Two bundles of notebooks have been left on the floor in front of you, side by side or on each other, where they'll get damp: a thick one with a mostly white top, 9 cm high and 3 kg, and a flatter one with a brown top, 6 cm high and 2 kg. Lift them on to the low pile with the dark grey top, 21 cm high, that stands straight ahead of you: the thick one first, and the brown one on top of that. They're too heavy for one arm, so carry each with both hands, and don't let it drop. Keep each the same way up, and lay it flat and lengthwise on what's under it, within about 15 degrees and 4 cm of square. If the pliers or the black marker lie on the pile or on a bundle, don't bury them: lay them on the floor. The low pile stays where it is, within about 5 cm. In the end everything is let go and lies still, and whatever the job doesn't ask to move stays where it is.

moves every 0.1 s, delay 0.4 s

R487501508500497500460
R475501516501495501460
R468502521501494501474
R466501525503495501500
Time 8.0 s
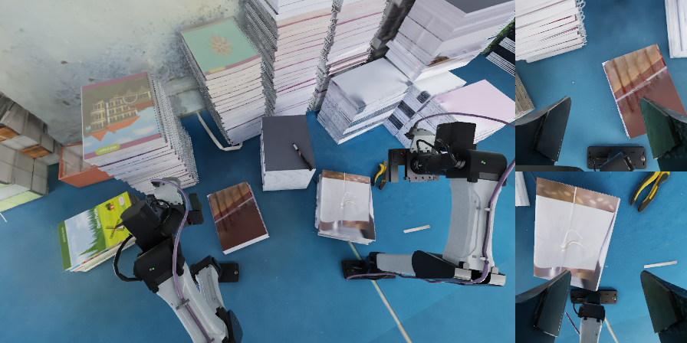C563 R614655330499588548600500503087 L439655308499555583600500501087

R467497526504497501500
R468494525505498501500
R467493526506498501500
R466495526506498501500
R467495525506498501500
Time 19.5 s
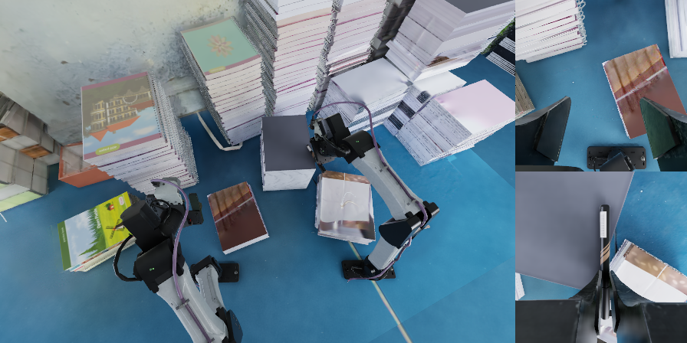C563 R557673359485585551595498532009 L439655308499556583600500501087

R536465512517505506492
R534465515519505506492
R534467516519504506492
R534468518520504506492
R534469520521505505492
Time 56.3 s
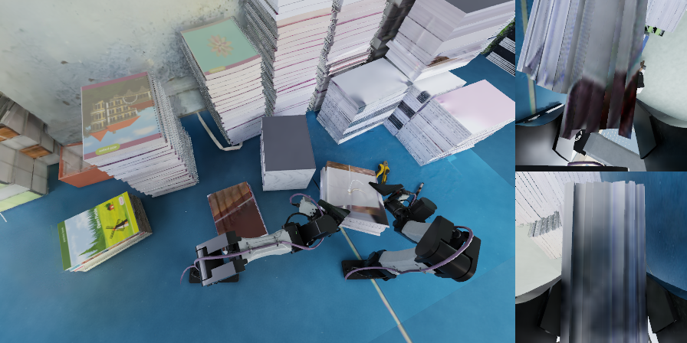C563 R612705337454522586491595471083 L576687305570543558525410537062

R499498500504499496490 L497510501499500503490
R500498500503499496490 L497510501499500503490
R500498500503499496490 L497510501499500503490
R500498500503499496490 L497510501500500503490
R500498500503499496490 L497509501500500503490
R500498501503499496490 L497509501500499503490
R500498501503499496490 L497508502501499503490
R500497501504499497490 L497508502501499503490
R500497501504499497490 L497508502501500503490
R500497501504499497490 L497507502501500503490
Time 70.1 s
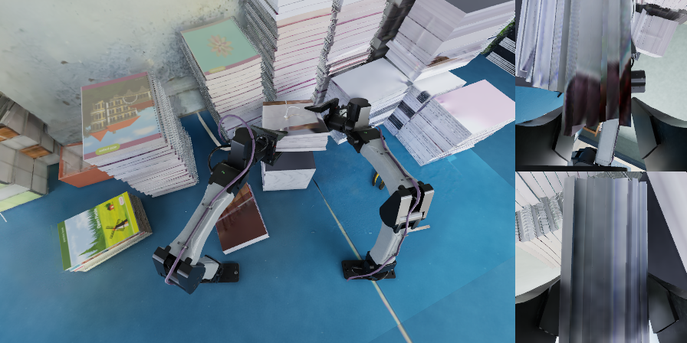C563 R546657397435534568511593464084 L518639358554536576511408536063

R489484516512498509490 L495527506492497500490
R489481515513498509490 L496524505493498501490
R490479513513498508490 L496521505493497501490
R490479512512498508490 L495520504493497502490
R490479511512498508490 L496519504493497502490
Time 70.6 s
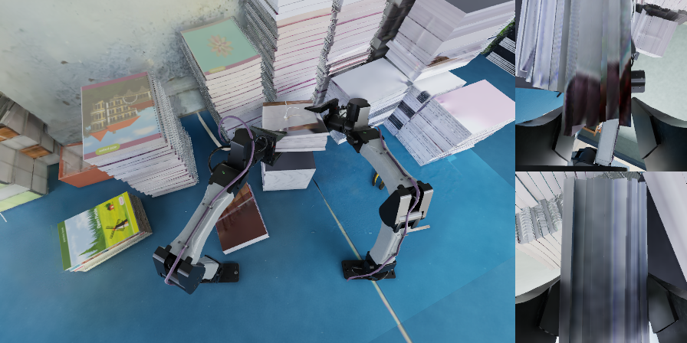C563 R546658398436535568511592463084 L518640358555536576510407537063

R490478511512498508490 L496518504494497502490
R490478511512498508490 L496518504494497502490
R490478510512498508490 L496518504494497503490
R490479510511498508490 L495517504494497503490
R490478510511498508490 L496516503495497503490
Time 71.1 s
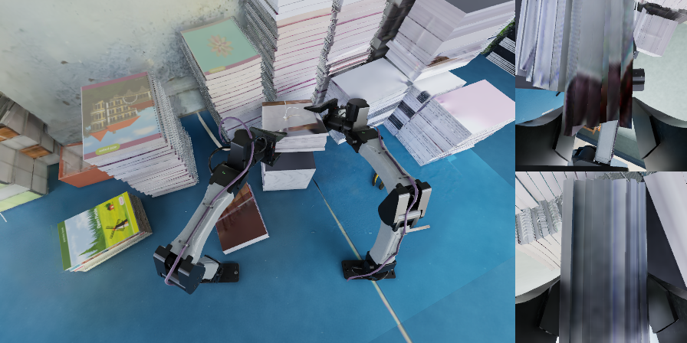C563 R546659399435533569510593464084 L518641358556535575509408537062

R490479510511498508490 L496516503495497503490
R490479510511498508490 L496516503495497503490
R490478510511498508490 L496515503495497503490
R490478510511498508490 L496515503495497503490
R490478510511498508490 L496515503495497503490
R490478510511498508490 L496515503495497503490
R490479510511498508490 L496514503495497503490
R490479510511498508490 L496514503495497503490
R490479510511498508490 L496514503495498503490
R490478510511498508490 L496514503496498503490
R490478510511498508490 L497513502496498503490
R490479510511498508490 L498513502496498503490
R490479510511498508490 L498512502496498502490
R490479510511498508490 L497511502497498502490
R490479510511498508490 L498511502497498502490
R490479510511498508490 L498511502497499502490
R490479510511498508490 L498510502497499502490
R490478509511498508490 L498510502497499502490
R490478509511499508490 L499510501497499502490
R490478509511499508490 L499509501498499503490
R490479509511499507490 L499509501498499503490
R490479509511498507490 L498509501498499503490
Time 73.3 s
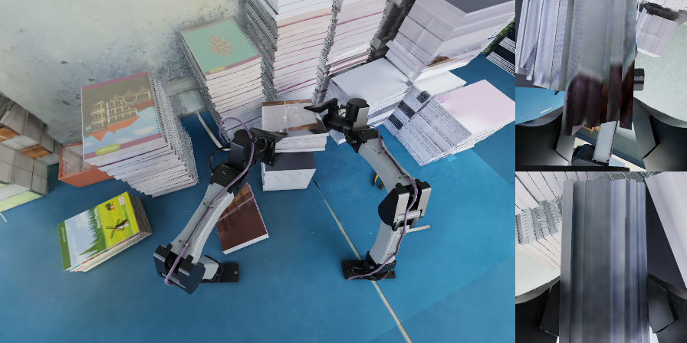C563 R546659399435533569510593465084 L519641358556536575508408538062

R490479509511499508490 L498509501498499503490
R490478509511499508490 L498508501498499503490
R490478508511498508490 L498508501499499503490
R490478508510498508490 L498507501499499503490
R500500500500500500490 L500500500500500500490
hold
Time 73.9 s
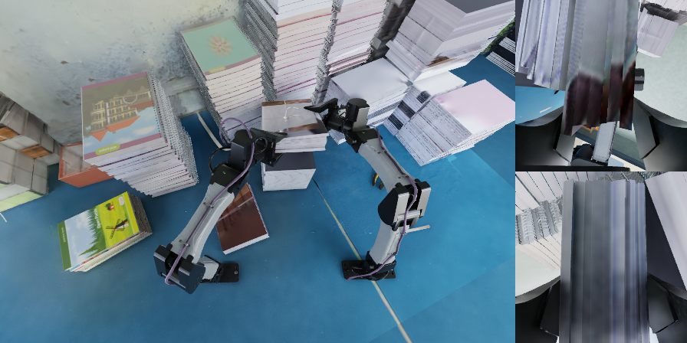C563 R546659400435533569510593465083 L519642358556536574507408539061

R500494500
R499494500
R499499500499500501514
R499503500499500503505
R499506500498500503500
R498502498500498504500 L498497501
R496501497501498505500 L497495502
R496504497500498506500 L497495502
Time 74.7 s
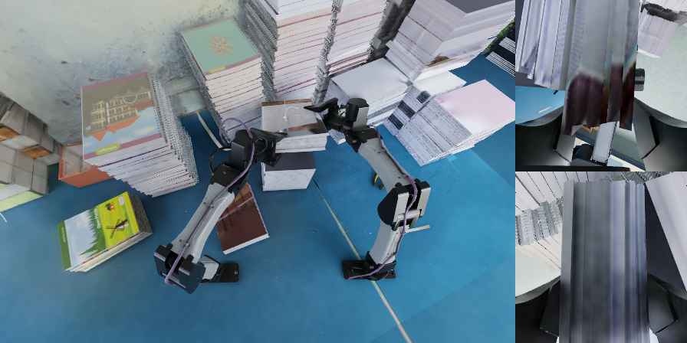C563 R546659400436534569511593465085 L519642358556537574507409540061

R496507497500498507500 L497495502
R496508497500498507500 L497494502
R496507497500498506500 L497494502
R496507497501498505500 L497494502
R496507497501498505500 L497494502
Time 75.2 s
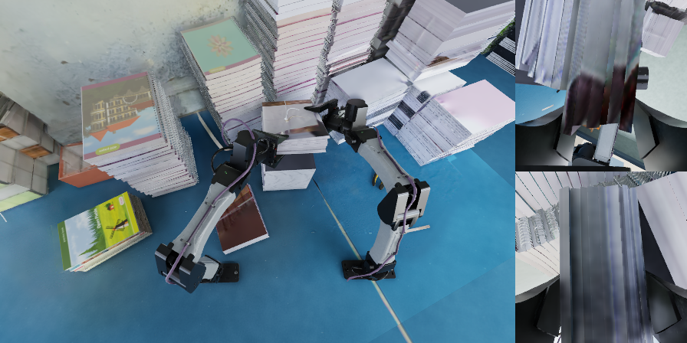C563 R547661400438536570511592462088 L520643357557538573509409541061

R496507497501498505500 L497494502
R496506497501498504500 L497494502
R496506497502498504500 L497494502
R496506497502498504500 L497494502
R495506497502498504500 L498494502
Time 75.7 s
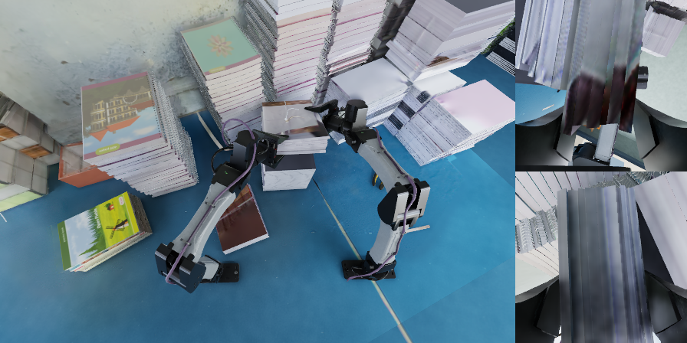C563 R547661400438536570508592461088 L520644357557539573509409541061

R496506497501498504500 L498494502
R496507497501498504500 L498494502
R496506497501498504500 L498494502
R496506497502498504500 L498495502
R496506498502498503500 L498495502
R496505498502498502500 L498495501
R496505498502498500500 L499495501
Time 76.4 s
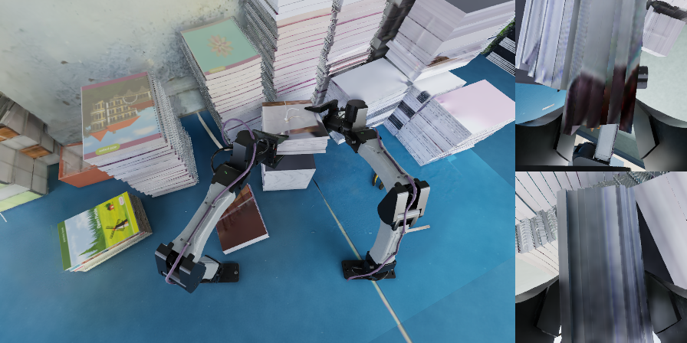C563 R547661400437535569508592461088 L520644357557539572509409541061

R496505498502498500500 L499495501
R496505498502498500500 L499495501
R496505498502498500500 L499495501
R496505498502498500500 L499495501
R496505498503498500500 L499495501
R496505498502498499500 L499495501
R497505498 L500495501
